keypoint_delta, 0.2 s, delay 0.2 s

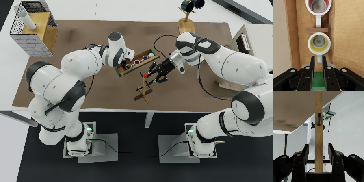R 75 879 460, -78 43 -46, 50 0 -87, 42. L -87 1030 636, 8 100 5, 49 0 -87, 17. Camera 1079, 0 92 40, 100 0 0

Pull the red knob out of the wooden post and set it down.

R500500500498500504502500496 L499482502499499504503499496
